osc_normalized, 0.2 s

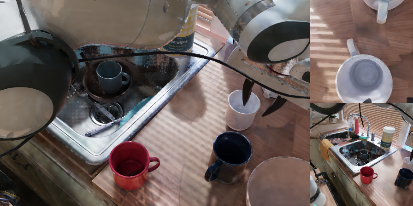R 595 -295 112, -1 10 -99, 5 -99 -10, 45. Camera 75 -394 716, 50 38 -78, 61 -79 0

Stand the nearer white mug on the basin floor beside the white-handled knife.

[0.099, -0.011, -0.070, 0.000, 0.000, 0.000, -0.15]
